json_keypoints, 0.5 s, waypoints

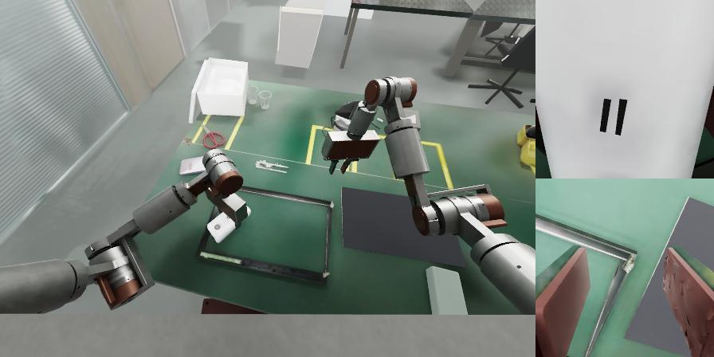R 591 -247 159, -1 8 -100, 14 -99 -8, 36. L 460 130 44, -1 -1 -100, -66 -75 1, 76. Base. Camera 64 0 777, 62 0 -79, 0 -100 1
{"right": {"points": [591.9, -256.9, 278.4, 587.0, -219.8, 161.1, 595.0, -274.7, 156.6]}, "left": {"points": [462.0, 130.6, 163.7, 428.6, 94.0, 44.3, 492.4, 165.7, 43.1]}, "base": [0.0, 0.0, 0.000]}

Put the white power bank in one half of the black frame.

{"right": {"points": [591.9, -257.1, 278.5, 587.3, -220.8, 161.1, 595.1, -274.1, 156.7]}, "left": {"points": [461.4, 101.0, 164.8, 437.0, 65.2, 45.0, 484.4, 136.5, 44.6]}, "base": [0.0, -0.1, -0.001]}
